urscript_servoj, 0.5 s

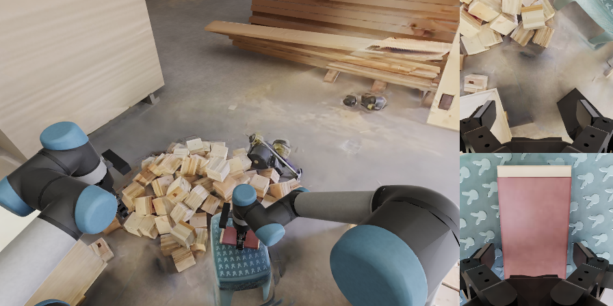R joints -149 -69 119 -140 -90 -46, 360 -7 320, 0 1 -100, 98 -22 0, 85. L joints -205 -118 115 -89 -90 17, 331 376 619, 3 -2 -100, -66 -75 0, 85. Camera -71 42 1226, 71 -2 -71, -5 -100 -2
servoj([-2.5921, -1.2106, 2.0770, -2.4387, -1.5671, -0.8018]) # right
rq_move(0) # right
servoj([-3.5788, -2.0536, 2.0065, -1.5610, -1.5788, 0.2900]) # left
rq_move(0) # left

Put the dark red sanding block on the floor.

servoj([-2.5946, -1.1979, 2.0804, -2.4550, -1.5672, -0.8034]) # right
rq_move(120) # right
